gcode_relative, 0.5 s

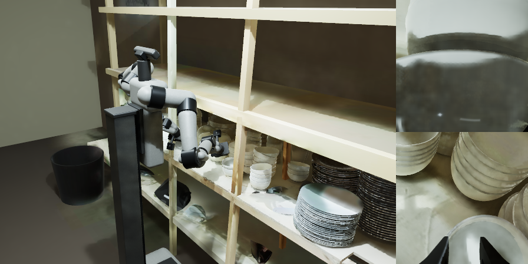R 421 -68 130, 74 37 -56, 60 -73 31, 22. L 348 236 120, 61 23 -76, -37 93 -1, 87. Camera -761 -1414 906, 56 75 -34, 80 -60 0

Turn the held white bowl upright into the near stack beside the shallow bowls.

T1 G91 G1 X-13.1 Y11.4 Z30.2 A17.7 B-0.6 C1.0 S35.7
T2 G91 G1 X4.6 Y-46.8 Z34.8 A-16.6 B2.3 C1.1 S45.6
